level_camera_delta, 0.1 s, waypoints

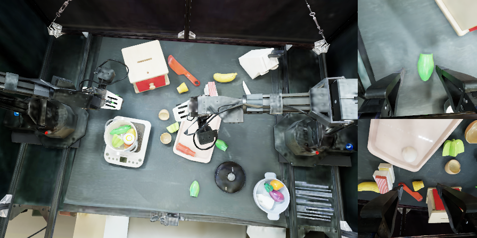R 51 736 248, -6 96 27, -96 2 -27, 62. L -272 831 314, 7 92 38, 96 4 -29, 60. Camera 854, 0 96 27, 100 0 0

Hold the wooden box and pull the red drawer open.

R498501501499500499501 L514443506495514504503
